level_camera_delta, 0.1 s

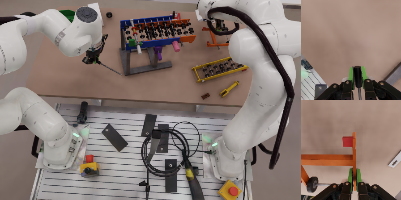R 388 960 855, 21 98 1, -12 2 99, 6. L -255 896 601, -14 98 13, 54 -3 84, 14. Camera 1010, 1 92 40, 100 -1 0

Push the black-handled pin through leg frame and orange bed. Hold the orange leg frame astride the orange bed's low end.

R476489491495499524495 L506442526498512494487
